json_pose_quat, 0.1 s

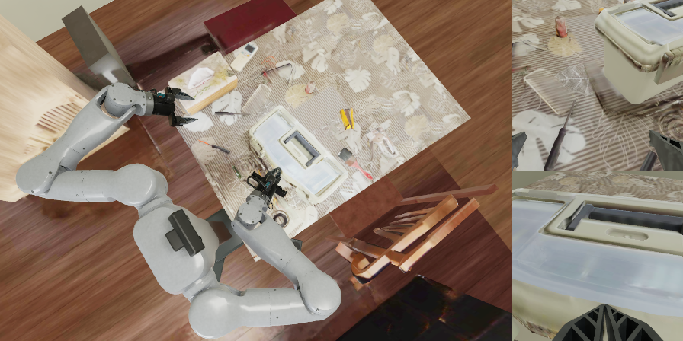R 397 50 184, 81 36 -47, 41 -91 0, 0. L 247 402 248, 75 -30 -59, -36 -93 2, 78. Camera 216 -70 1213, 10 16 -98, 84 -55 0
{"right": {"position": [0.397, 0.050, 0.184], "rotation": [0.108, -0.838, -0.177, -0.504], "gripper": 0.000}, "left": {"position": [0.247, 0.402, 0.248], "rotation": [0.093, 0.878, -0.160, 0.442], "gripper": 0.078}}

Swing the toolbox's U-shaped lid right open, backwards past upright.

{"right": {"position": [0.407, 0.049, 0.208], "rotation": [0.106, -0.821, -0.163, -0.536]}}
